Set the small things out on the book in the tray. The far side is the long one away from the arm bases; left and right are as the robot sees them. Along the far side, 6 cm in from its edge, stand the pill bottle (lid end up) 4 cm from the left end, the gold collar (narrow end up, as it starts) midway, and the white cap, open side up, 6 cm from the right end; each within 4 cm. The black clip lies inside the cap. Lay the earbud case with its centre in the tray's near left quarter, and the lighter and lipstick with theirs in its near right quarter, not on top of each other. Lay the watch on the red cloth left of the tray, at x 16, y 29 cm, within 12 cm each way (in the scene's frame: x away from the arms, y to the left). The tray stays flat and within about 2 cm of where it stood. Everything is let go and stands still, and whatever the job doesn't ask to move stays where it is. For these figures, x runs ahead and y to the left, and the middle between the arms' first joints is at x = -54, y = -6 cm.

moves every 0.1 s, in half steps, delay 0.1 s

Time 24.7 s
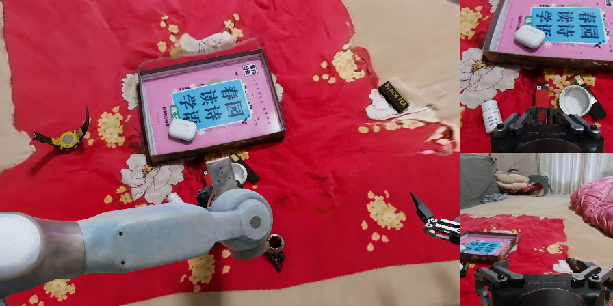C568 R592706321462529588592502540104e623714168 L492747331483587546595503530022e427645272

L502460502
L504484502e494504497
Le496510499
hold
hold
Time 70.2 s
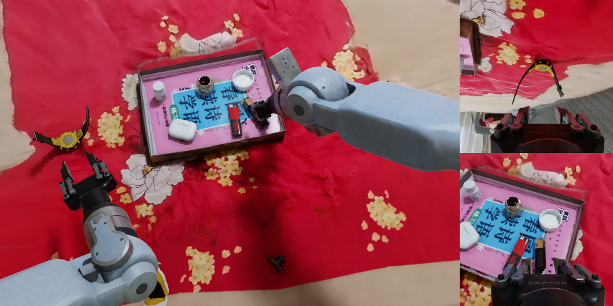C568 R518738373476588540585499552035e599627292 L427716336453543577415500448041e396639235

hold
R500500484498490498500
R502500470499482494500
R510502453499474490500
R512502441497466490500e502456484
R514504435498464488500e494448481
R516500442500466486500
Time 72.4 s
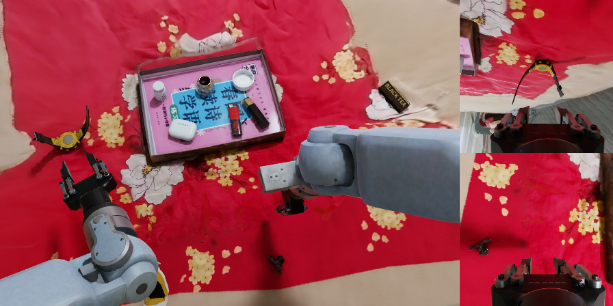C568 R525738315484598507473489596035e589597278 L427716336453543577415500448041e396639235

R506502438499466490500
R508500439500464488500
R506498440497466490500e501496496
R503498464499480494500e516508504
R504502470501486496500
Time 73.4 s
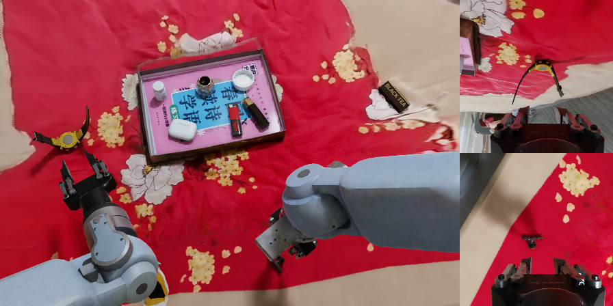C568 R527738296495600501437496577035e590596277 L427716336453543577415500448041e396639235

R502500486500492498500
R502500484500492498500
R500500486500490498500
R500500486501490496500e507510507
R501498492500494498500e511510507
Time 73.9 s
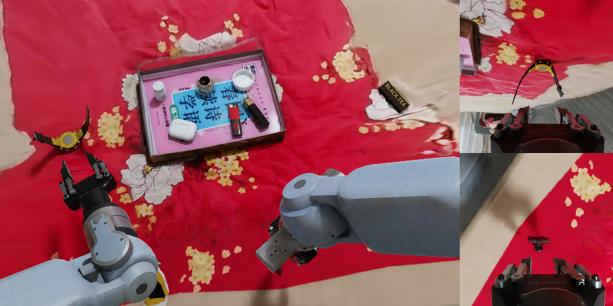C568 R528738292498600501431497572035e590597277 L427716336453543577415500448041e396639235

hold
hold
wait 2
R498524498502502498500
R497550496504504497500
R499560492
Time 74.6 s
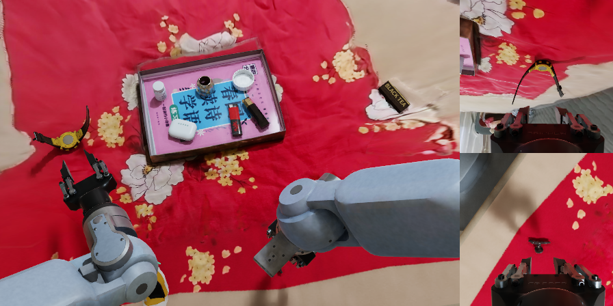C568 R527743292498600503431496572035e590600280 L427716336453543577415500448041e396639235

R501556494e490546533
R502546502e498542528
R498536502
R499518506502502500465
R501506506502502500465
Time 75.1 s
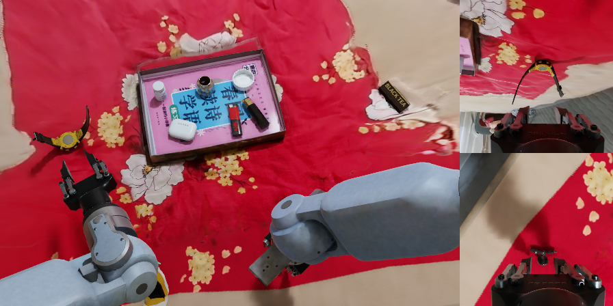C568 R527753291498600502432497573025e587608286 L427716336453543577415500448041e396639235

R501502504502500500476
R502502502502500500485
R502502502500500498485
R504502502500500498485
R502484502
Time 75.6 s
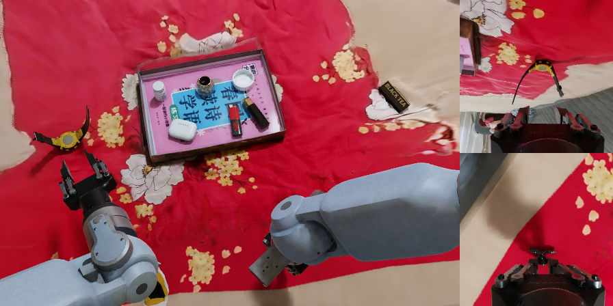C568 R527753291499600503431497573016e588607285 L427716336453543577415500448041e396639235

R502468500
R500450502
R496442499
R494464499
R494488497
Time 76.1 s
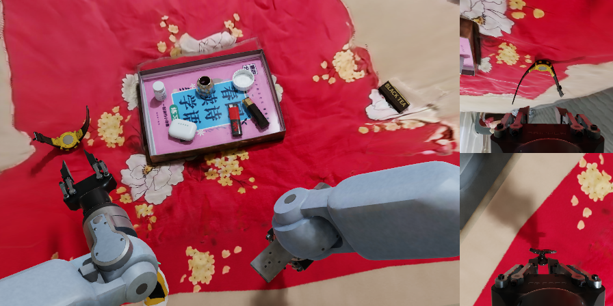C568 R527743292499600504432497573016e590602282 L427716336453543577415500448041e396639235

R497498496
R497498496
R497498496
R496498498
hold
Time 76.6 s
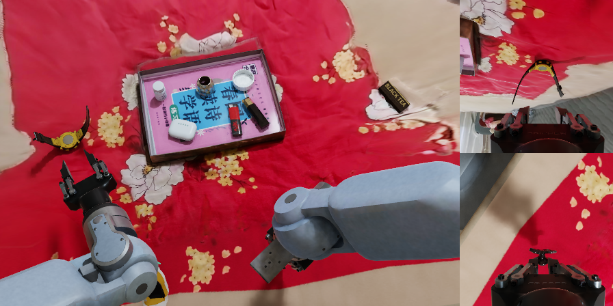C568 R527743291499600503431497573016e589601281 L427716336453543577415500448041e396639235

hold
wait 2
R495496520502490498490
R493490537505480495490
R492486560509472493490
R491486569511468491490e491508507
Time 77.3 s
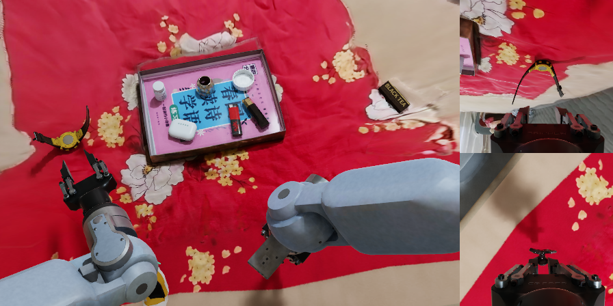C568 R525741297501600506422497562016e587601281 L427716336453543577415500448041e396639235

R493486574511468491490e498518514
R484488564509468495490
R485488567511466493490
R489488569511466491490e496520516
R493490572511466491490e509532521
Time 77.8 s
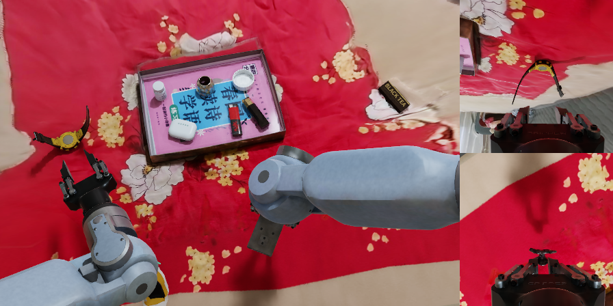C568 R523737315506598517406500533016e583602282 L427716336453543577415500448041e396639235

R486496565509468493490
R486496563509468491490
R489496567509466491490e504532519
R491498569509466491490e517542524
R488500565509468493490
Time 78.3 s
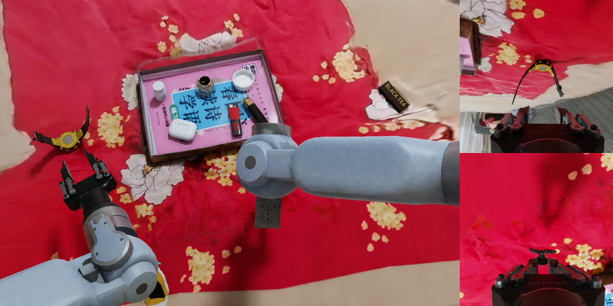C568 R521736332506596527400506501016e583609286 L427716336453543577415500448041e396639235

R484498564509466493490
R488500565509466493490e508534517
R491502567509468493490e518544520
R488504563507468493490
R484502564509466493490
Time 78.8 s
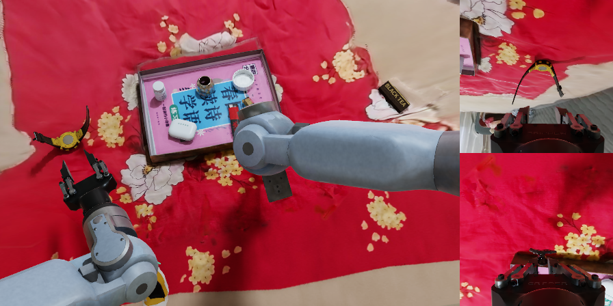C568 R517735348503593536406515470016e585616290 L427716336453543577415500448041e396639235

R488502565509466493490e506534515
R494506564509468491490e512540516
R488506563509468495490
R486504563509466493490
R492506565509468491490
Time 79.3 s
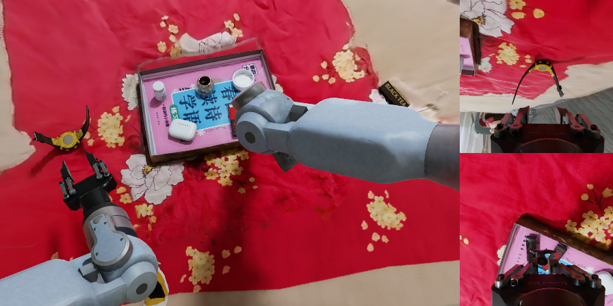C568 R513735365496589545422525443016e584622293 L427716336453543577415500448041e396639235

R492510563507468491490
R492510563507468491490
R494510566509468491490
R494512566509466493490
R494514566509466493490
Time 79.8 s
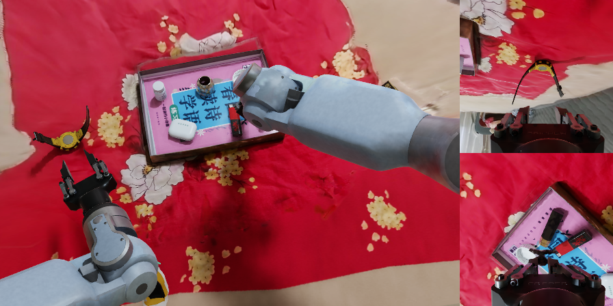C568 R510737381487586549446536423016e579627295 L427716336453543577415500448041e396639235

R493514570511468491490
R489518567509468491490
R492522565509468493490
R498530550509478495490
R502540529504488497490e499552510
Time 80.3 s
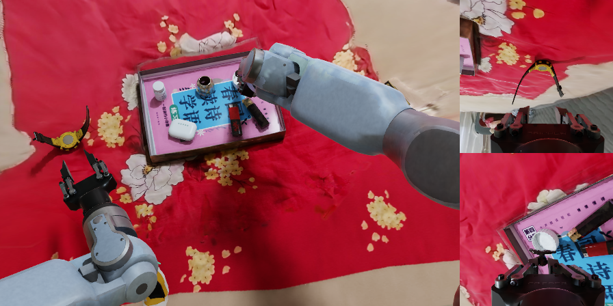C568 R508742397479583552471546416016e573633296 L427716336453543577415500448041e396639235

R495540507500494498490e509548509
R496534501
R500518500500500502514
R500506500500498500509
R498500502500498500506
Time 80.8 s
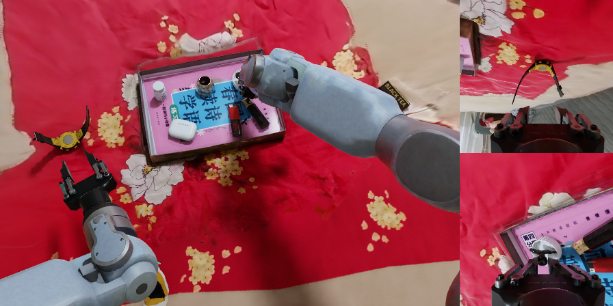C568 R508748397479583551474546415023e573640298 L427716336453543577415500448041e396639235

R496500501
R496502499
R496504498
R502488488
R507472479
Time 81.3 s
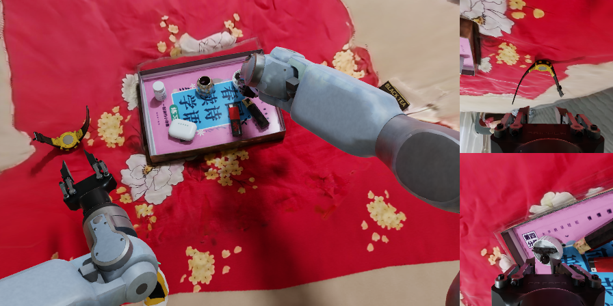C568 R508748397478583551475546415024e575638297 L427716336453543577415500448041e396639235

R514444470
R515430460e558446487
R510422451500500500523e559442481
R505420448500500502523
R500428452500500502530
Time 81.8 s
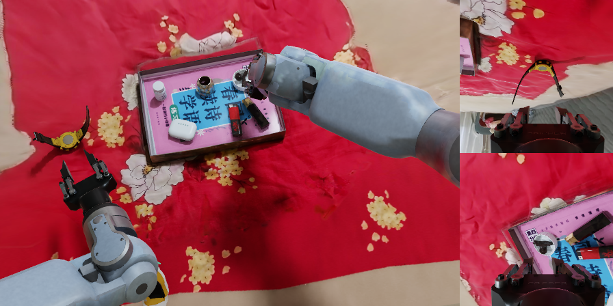C568 R511731387478583551474546415042e585627294 L427716336453543577415500448041e396639235

R503438460500500500519
R503468476500500498511
R501488494e497484494
Re494492497
hold
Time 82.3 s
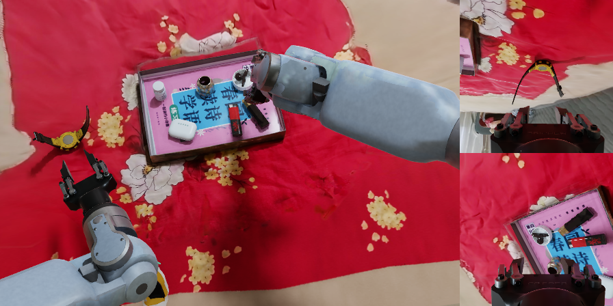C568 R512723382479583551474546415060e589619291 L427716336453543577415500448041e396639235

hold
hold
hold
hold
hold
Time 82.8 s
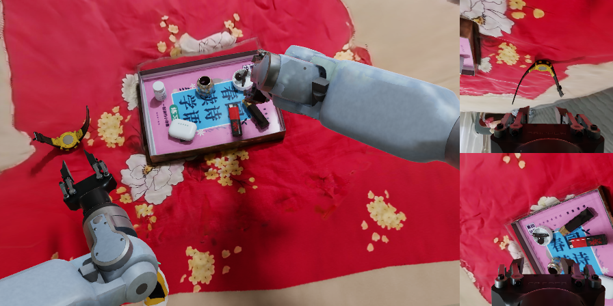C568 R512723382479583552474546415060e589619291 L427716336453543577415500448041e396639235

hold
hold
hold
hold
hold
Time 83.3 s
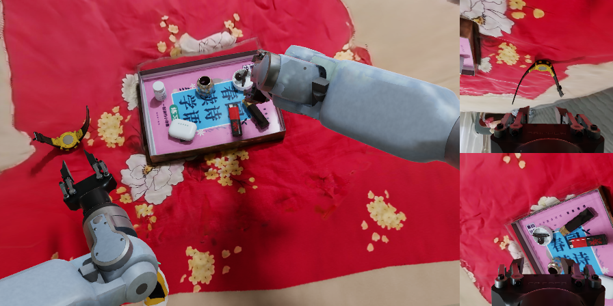C568 R512723382479583552474546415060e589619291 L427716336453543577415500448041e396639235

hold
hold
hold
hold
hold
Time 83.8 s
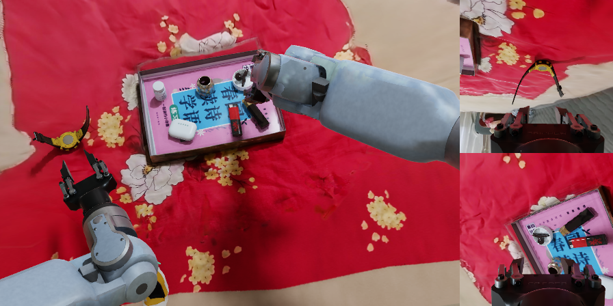C568 R512723382479583552474546415060e589619291 L427716336453543577415500448041e396639235

done
